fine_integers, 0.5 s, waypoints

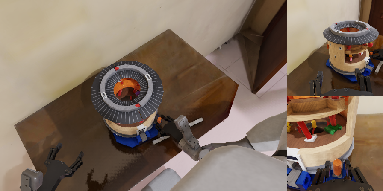R 343 -225 66, 97 0 -26, 0 -100 0, 33. L 403 122 247, 48 -86 -17, -87 -49 0, 72. Camera 130 48 901, 37 -31 -88, -65 -76 0
34313,-22485,6610,24884,46,19166,3347,40310,12210,24684,17291,-10190,14545,7184

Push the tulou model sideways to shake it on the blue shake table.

34298,-22425,6534,24895,70,19175,0,40301,12203,24673,17297,-10184,14533,7236
